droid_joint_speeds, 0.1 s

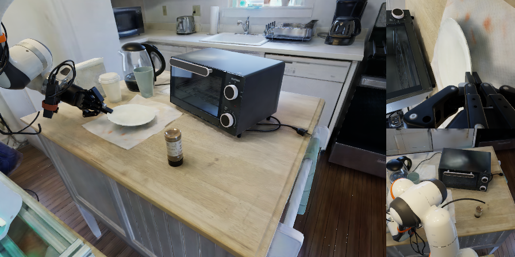R joints 10 26 28 -138 -77 105 73, 426 87 47, 39 -77 -50, -24 43 -87, 5. Camera 10 -557 395, 71 46 -53, 53 -85 -4

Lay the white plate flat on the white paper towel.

[0.01, 0.08, -0.03, 0.03, -0.04, 0.01, 0.04, 1.00]
